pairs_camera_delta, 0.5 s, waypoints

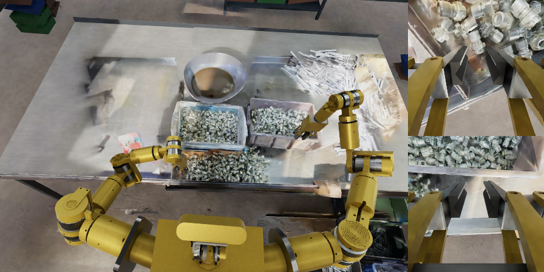R 507 6 1266, 1 36 93, 100 7 -4, 25. L -133 202 1367, 0 49 87, 84 48 -26, 26. Camera 1313, 1 -49 -87

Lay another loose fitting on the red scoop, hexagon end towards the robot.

R: position x=+0 y=+0 z=+0 grip=+1 | L: position x=-1 y=-6 z=-10 grip=-26
